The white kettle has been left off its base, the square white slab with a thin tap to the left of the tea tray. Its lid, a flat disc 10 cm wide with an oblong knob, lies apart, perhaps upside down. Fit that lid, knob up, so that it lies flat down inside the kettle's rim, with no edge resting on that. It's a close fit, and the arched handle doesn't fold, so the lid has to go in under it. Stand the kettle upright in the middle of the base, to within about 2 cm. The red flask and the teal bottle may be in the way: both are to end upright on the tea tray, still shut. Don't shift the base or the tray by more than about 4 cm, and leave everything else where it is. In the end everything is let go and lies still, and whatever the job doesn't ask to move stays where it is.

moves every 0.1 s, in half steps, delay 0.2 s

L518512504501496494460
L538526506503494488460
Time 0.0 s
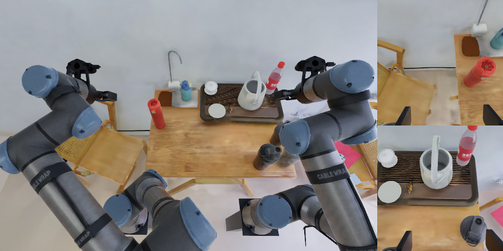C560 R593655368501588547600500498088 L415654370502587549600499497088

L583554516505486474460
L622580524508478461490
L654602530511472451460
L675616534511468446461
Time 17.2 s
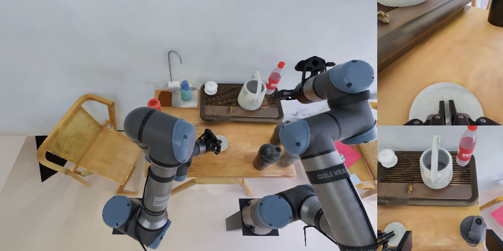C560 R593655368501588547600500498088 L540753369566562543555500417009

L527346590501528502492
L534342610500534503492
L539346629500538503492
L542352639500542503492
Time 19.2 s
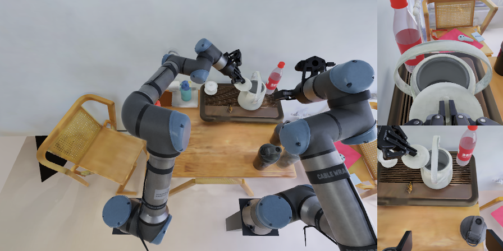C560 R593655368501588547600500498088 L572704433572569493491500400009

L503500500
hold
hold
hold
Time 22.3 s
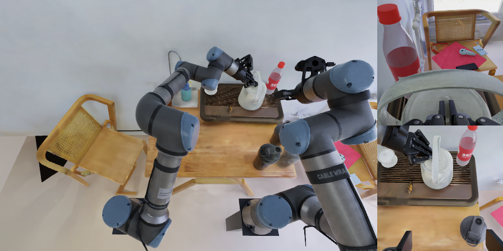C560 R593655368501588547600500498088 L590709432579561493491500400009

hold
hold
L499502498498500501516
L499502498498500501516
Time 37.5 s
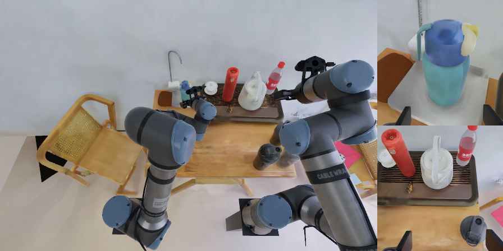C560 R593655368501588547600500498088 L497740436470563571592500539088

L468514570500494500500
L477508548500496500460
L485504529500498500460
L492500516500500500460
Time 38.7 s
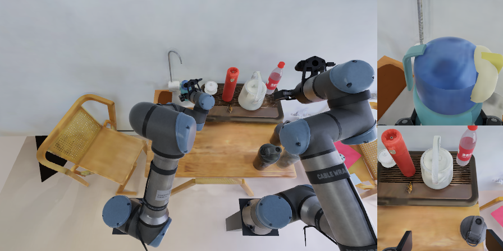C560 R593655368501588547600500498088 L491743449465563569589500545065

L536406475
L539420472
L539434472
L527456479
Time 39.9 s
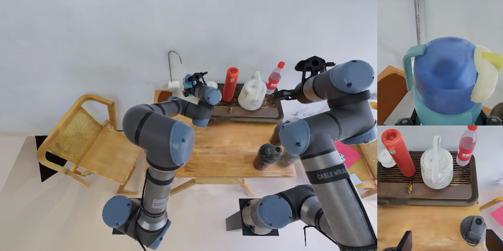C560 R593655368501588547600500498088 L498727445465563569589500545065

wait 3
L514498489
L531494478
L569486452
L603476428
L633482407
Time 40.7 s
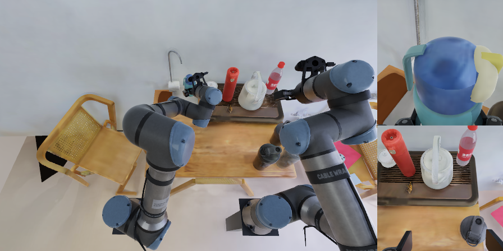C560 R593655368501588547600500498088 L499726444465563569589500545065

L653488394
L656506392
L652522393
L618542417
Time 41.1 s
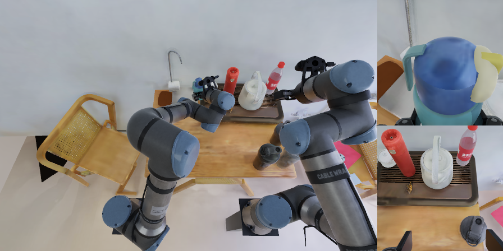C560 R593655368501588547600500498088 L513724434465563569589500545065

L582562439
L550562464
L527556479
L514540489
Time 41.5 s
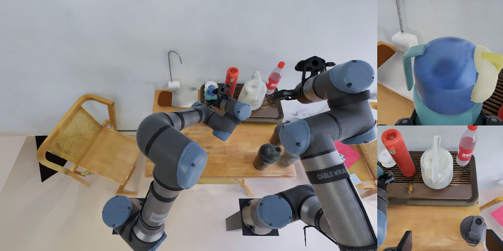C560 R593655368501588547600500498088 L529728423465563570589500545065

L506526495
L503516498498500501524
L500512497498500501524
L500508497498500501524
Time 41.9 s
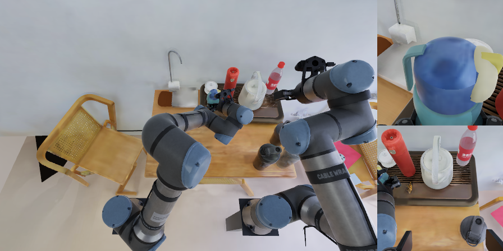C560 R593655368501588547600500498088 L531733422465563570589500545065

L500504497500500500524
L500502500500500500524
L500500500500500500510
hold
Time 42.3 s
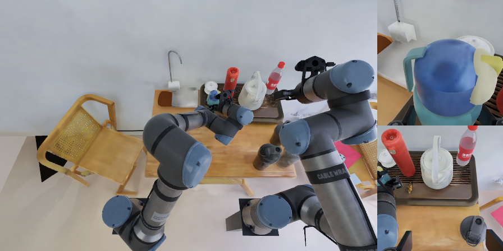C560 R593655368501588547600500498088 L531734421465563569589500545078

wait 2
L506494488
L513490475
L524478443
L535464417
R498508517500500500463 L510446399497504500500
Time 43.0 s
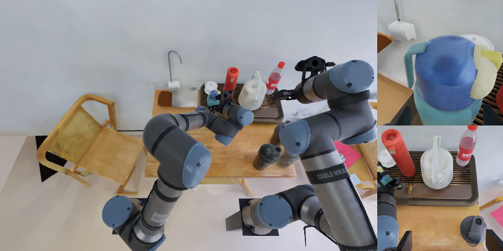C560 R593655368501588547600500498088 L532734420465563569589500545088

R497516532503502500463 L480432389494506499500
R492536575504502499463 L430416393490512497500
R489556610507504499490 L391404398489516496500
R486572642510506500480 L359396409486518495500
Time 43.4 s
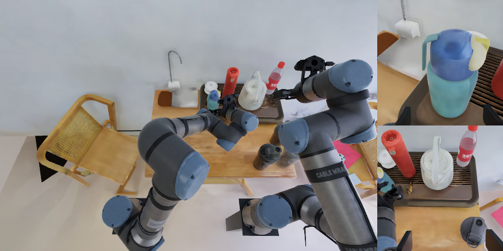C560 R593656369501588547600500498079 L533729409466564569590501544088

R485582663512506499500 L339392422486520495500
R485588673512508499500 L328390431486520495500
R484592679512508499500 L323388437484522495500
R484594679512508499500 L318388441484522495500
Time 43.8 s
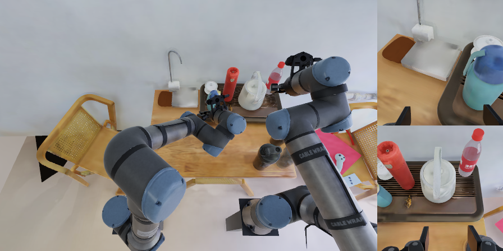C560 R591663385502586550600500496051 L518716398471568568593502538088

R484594679512508499500 L318388444484522495500
R488580651510506500500 L316388445485522497500
R490564624510504500500 L314388446485522497500
R494542583507502499500 L316388448486522495500
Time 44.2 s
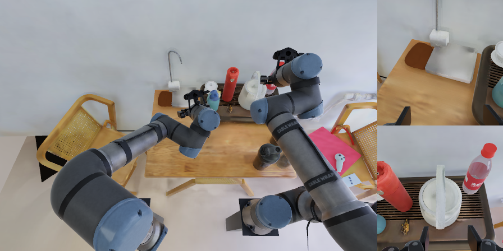C560 R589674406504584554600500493051 L496703391479573565596502529088

R496524551 L316388448486522495500
R498512527 L316388448485522494500
R500506513 L317388447484522495500
R501502507 L317388447485522497500
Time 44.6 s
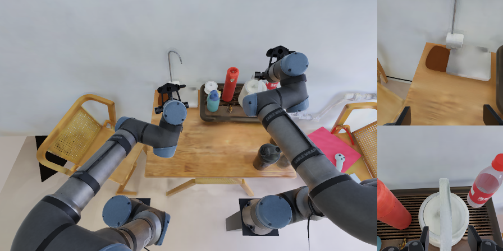C560 R588680418505582557600500492051 L473689386486578561598502520088

R501500504 L317386447486522495500
L317384447486522495500
L317384447486520495500
L320384447486520495500
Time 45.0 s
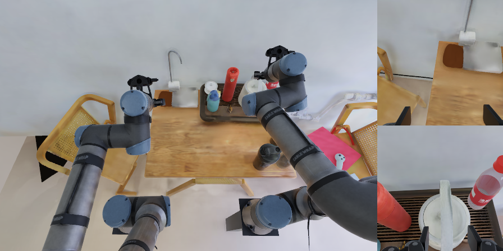C560 R588681419505582557600500492051 L450676380492582556599502511088

L323384447486520495500
L349400455489518496500
L377416461492514496500
L418442475495510496500
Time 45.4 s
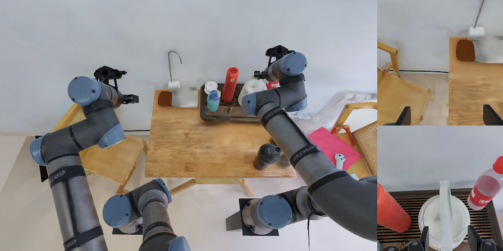C560 R588681419505582557600500492051 L428663374498586551600501502088

L449464484498506497500
L474480492
L488490497
L494494499
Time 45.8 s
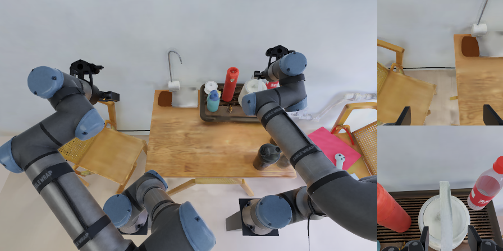C560 R588681419505582557600500492051 L416655370502587549600499498088

L497496500
hold
hold
hold
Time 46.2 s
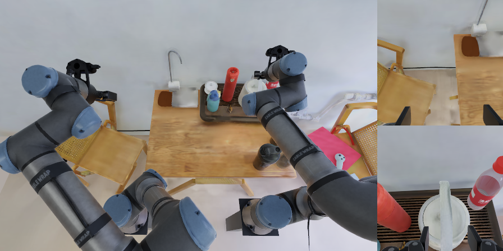C560 R588681419505582557600500492051 L415654370503587548600499497088

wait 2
R500510510
R502518519
R503542540
R506560561
R507570571
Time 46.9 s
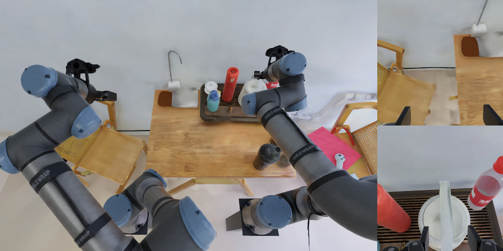C560 R588682420505582557600500491051 L415654370503587549600499497088

R507574575
R506566564
R506558554
R503540536
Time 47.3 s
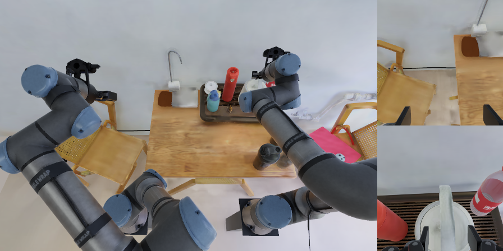C560 R589689428505582557600500491051 L415654370503587549600499497088

R503526523
R501514514500500500460
R501508507500500500460
R501504504500500500460
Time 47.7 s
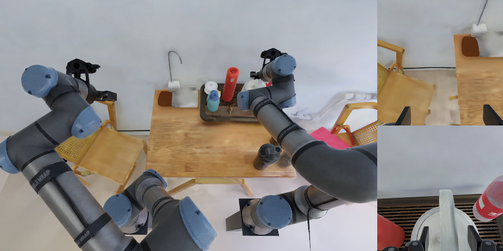C560 R589695432505582557600500491051 L415654370503587549600499497088

hold
R500500503500498500466
R501500502500498500479
R500500500500500500479
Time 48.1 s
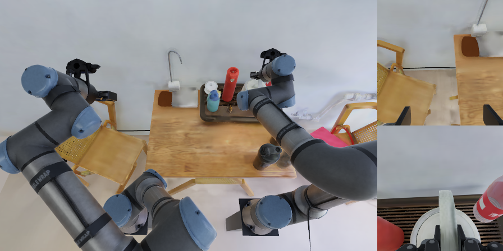C560 R589696433505582557600500491022 L415654370503587549600499497088

R500500500500500500479
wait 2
R500482500
R500464500
R494444476
R490424455
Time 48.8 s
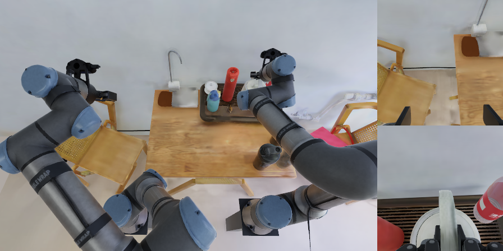C560 R590695433505582557600500492022 L415654370503587549600499497088

R480428402
R470436359
R453454331
R439466320500498500490
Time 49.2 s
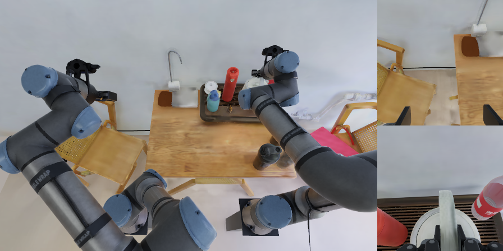C560 R588688428505582557600500492022 L415654370503587549600499497088

R415478331
R393488345
R369496366500496500490
R351502383
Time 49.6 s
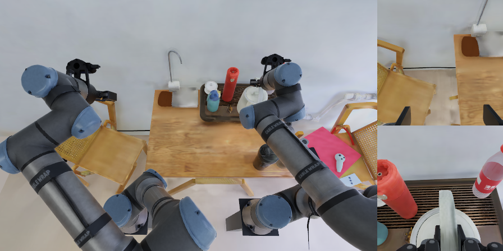C560 R581683408505582557600500492022 L415654370503587549600499497088

R333508399
R320512411500496500490
R307516424
R298518431502496499490
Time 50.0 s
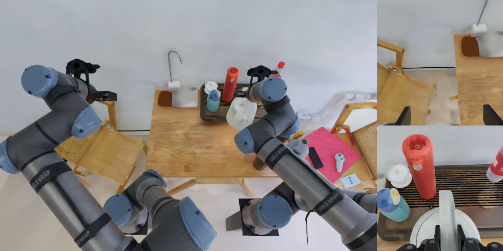C560 R563683393504582557600500493022 L415654370503587549600499497088

R294520442
R291522449503496500490
R292522463
R295524474
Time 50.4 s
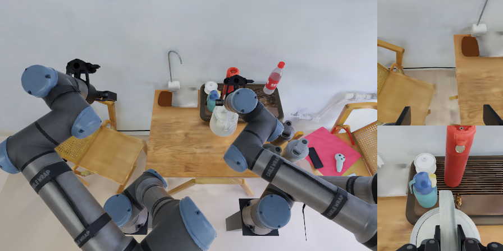C560 R540686385503582557600500495022 L415654370503587549600499497088

R301526494500496500490
R306530511
R317534545
R324538573
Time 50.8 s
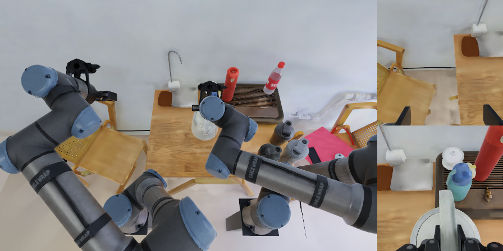C560 R515689382503582557600500496022 L415654370503587549600499497088

R335542604
R344546628501498502490
R375542622
R399536608
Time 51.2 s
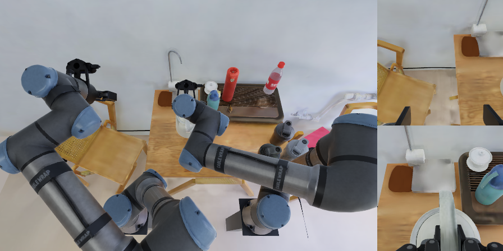C560 R494693389502582557600499497022 L415654370503587549600499497088

R432524575
R458514547
R478506527
R490502513
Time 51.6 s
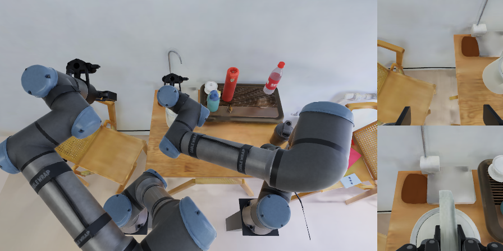C560 R481698402502582557600500497022 L415654370503587549600499497088

R495500506
hold
hold
hold
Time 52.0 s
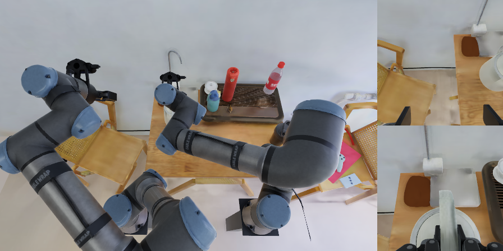C560 R479699405501582557600500498022 L415654370503587549600499497088

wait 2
R507500512
R510500525
R520504563
R526506596
R535510624
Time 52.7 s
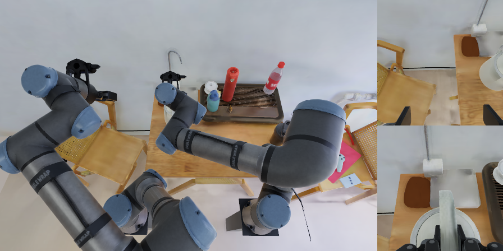C560 R479698406501582557600500498022 L415654370503587549600499497088

R540512643
R542512649
R543514651
R540514641
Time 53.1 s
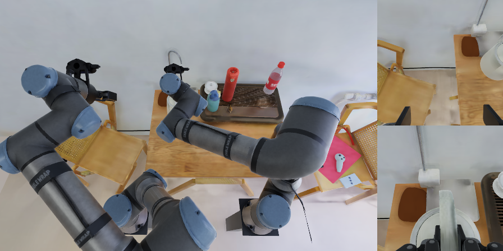C560 R483699419501582557600500498022 L415654370503587549600499497088

R537516630
R534516616
R531518605
R525518582
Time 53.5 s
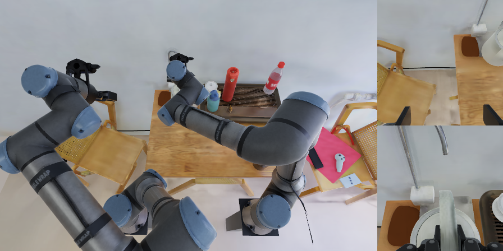C560 R488701436501582557600500498022 L415654370503587549600499497088

R518520562
R512520541
R508522527
R505518516
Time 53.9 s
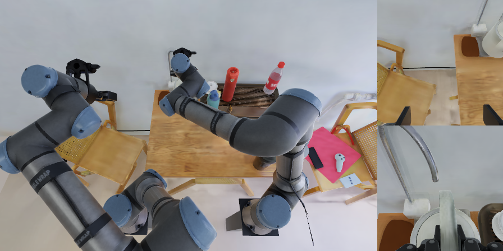C560 R491703447501582557600500498022 L415654370503587549600499497088

R503514510
R502508506500500500521
R500506503500500500521
R498504501500500500521
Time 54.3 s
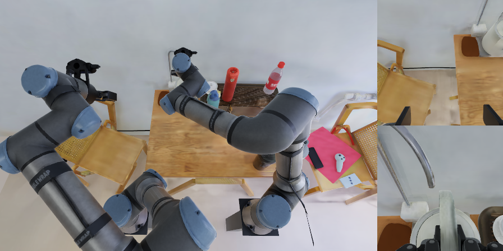C560 R492705449501582557600500498022 L415654370503587549600499497088

R498502501500500500521
R500504500499500498512
hold
hold
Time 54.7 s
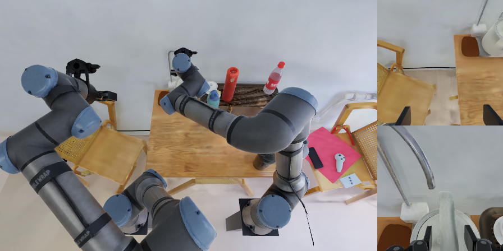C560 R491705449501582557600500498043 L415654370503587549600499497088

hold
hold
hold
hold
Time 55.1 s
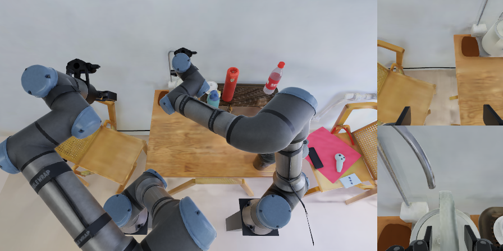C560 R491705449501582557600500498043 L415654370503587549600499497088

R499490493
R499480486
R498458468
R498438451
R497422414
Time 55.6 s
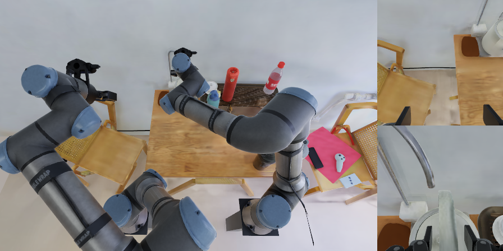C560 R492705449502582557600499498043 L415654370503587549600499497088

R496412384
R498408353
R497408333
R499422349
